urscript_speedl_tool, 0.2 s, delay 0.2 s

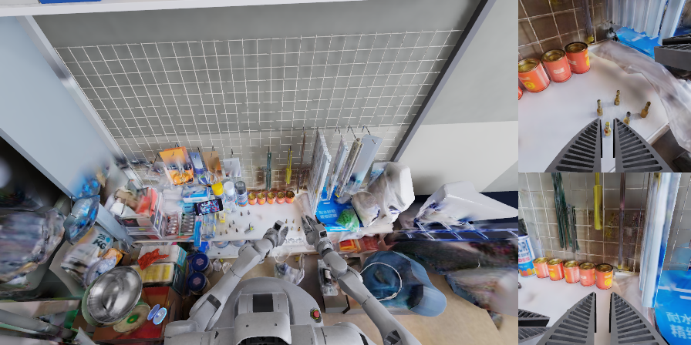R 215 1158 648, -28 31 91, 96 0 29, 19. L 107 1234 636, 40 63 67, 84 4 -54, 17. Camera 1281, -2 76 65, 100 3 0

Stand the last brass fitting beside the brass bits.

speedl(in_tool([0.000, 0.000, 0.000, 0.00, 0.00, 0.00]), a=5) # right
rq_move(211) # right
speedl(in_tool([0.020, -0.003, -0.088, 0.01, 0.00, 0.01]), a=5) # left
rq_move(216) # left
